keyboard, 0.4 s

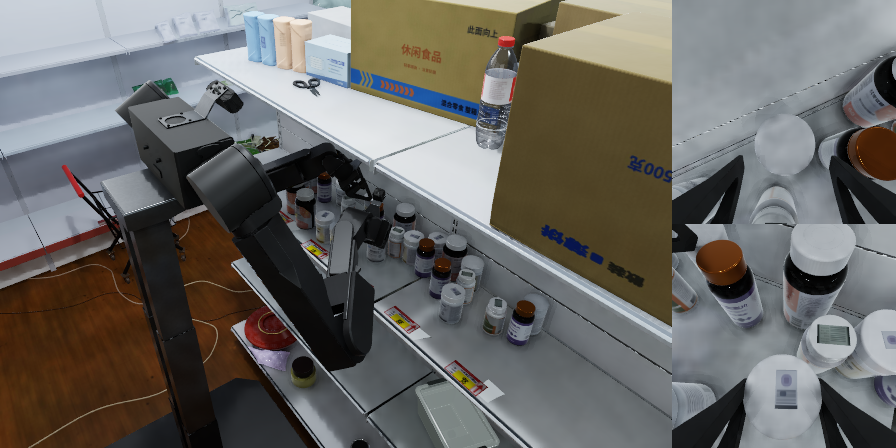R 109 790 1100, 35 69 63, 87 1 -49, 52. L 88 767 1292, 66 74 12, 18 -1 -98, 67. Camera 870, 0 56 83, 100 0 0

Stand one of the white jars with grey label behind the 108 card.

R> r18 s1 z25 L> d17 f19 w5 x1
